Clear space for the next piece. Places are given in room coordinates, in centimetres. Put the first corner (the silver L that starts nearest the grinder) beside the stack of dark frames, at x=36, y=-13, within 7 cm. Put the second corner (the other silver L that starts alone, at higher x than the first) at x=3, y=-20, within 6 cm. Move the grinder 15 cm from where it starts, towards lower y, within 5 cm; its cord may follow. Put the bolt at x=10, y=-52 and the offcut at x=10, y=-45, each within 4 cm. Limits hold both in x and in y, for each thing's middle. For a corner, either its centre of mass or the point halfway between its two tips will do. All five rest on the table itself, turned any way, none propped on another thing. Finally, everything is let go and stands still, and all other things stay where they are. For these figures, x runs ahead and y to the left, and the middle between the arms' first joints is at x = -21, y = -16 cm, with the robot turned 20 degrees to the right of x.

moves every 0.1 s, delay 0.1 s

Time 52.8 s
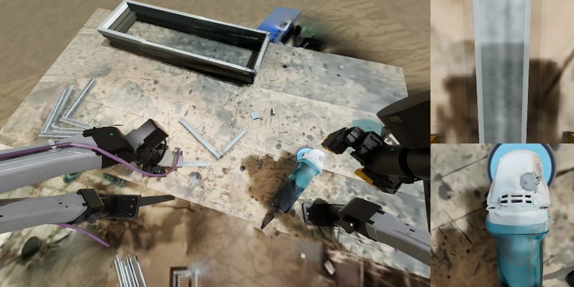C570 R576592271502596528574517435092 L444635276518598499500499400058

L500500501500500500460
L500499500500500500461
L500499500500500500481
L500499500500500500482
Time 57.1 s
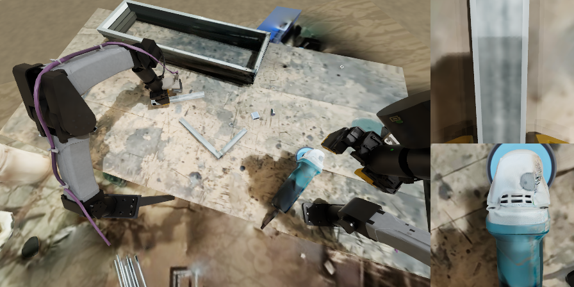C570 R576592271502596528574517435092 L438635350519598502518498402049

L499498502
L498497504
L498497504
L498486504
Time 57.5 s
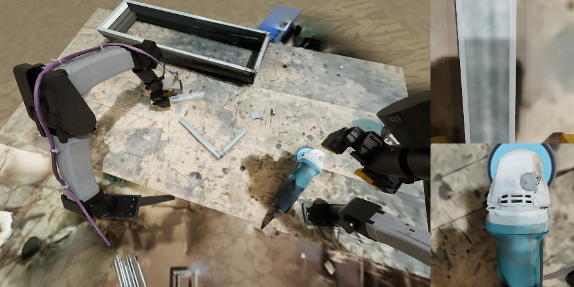C570 R576592271502596528574517435092 L438635350519598501518498402049

L497475503
L496456501503501501512
L494443498505500501512
L479440496508501500528
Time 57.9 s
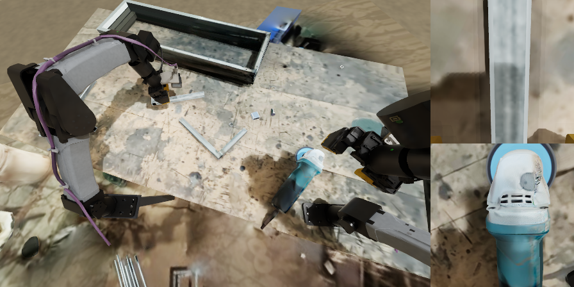C570 R576592271502596528574517435092 L439628352520598503518500402061

L463433498514501499523
L457438501515500498521
L457452503514501498510
L475473505511502499505
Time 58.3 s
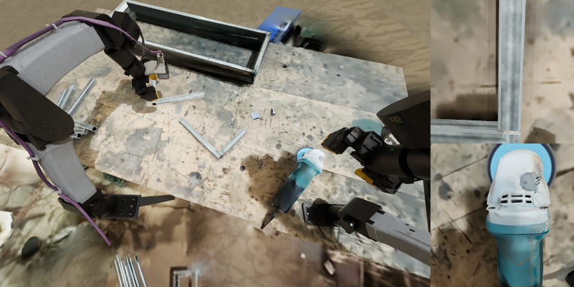C570 R576592271502596528574517435092 L430613351521597512521507402090

L490489501506504500500
L499493501505504500500
L501490502506504500500
L501490502505504500500
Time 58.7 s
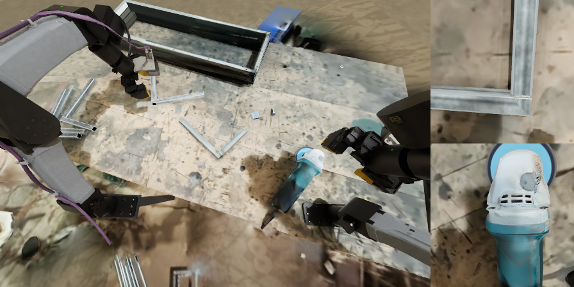C570 R576592271502596528574517435092 L424611351521597514521510403092

L501489502505504500500
L501487502505503500500
L501488501504502499500
L501491501503501500500
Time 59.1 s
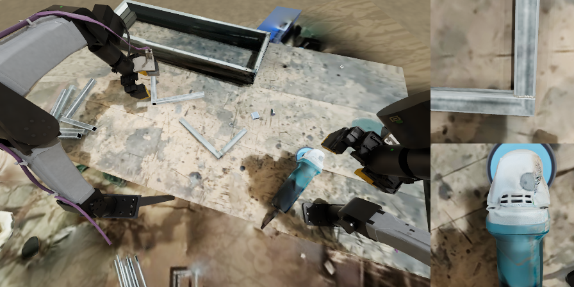C570 R576592271502596528574517435092 L424610351522596516519512403092

L501497500
L500502500
L500504500
L500504500
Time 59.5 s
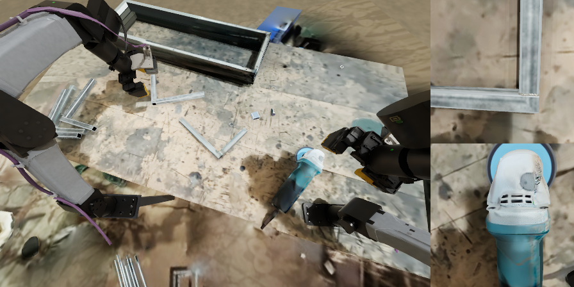C570 R576592271502596528574517435092 L425608352522596518518515403092

L499504500
L499503500
L499503500
L499503500
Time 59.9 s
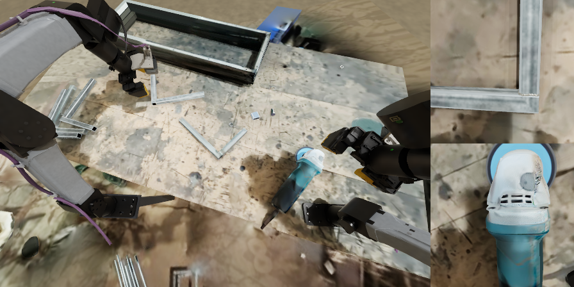C570 R576592271502596528574517435092 L425608352522596518518515403092

L499503500
L500503500
L499503500
L500503500
